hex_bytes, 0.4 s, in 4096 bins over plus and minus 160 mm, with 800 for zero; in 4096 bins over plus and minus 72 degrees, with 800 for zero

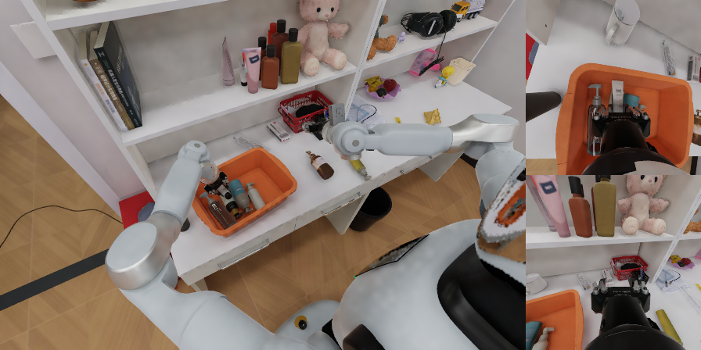R 187 627 748, -19 50 85, 97 -4 24, 65. L -159 828 556, 14 95 27, 71 -29 64, 29. Camera 895, 0 79 61, 100 0 0

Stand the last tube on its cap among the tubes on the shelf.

80080080080080080059B83F8B959A800800800FFF
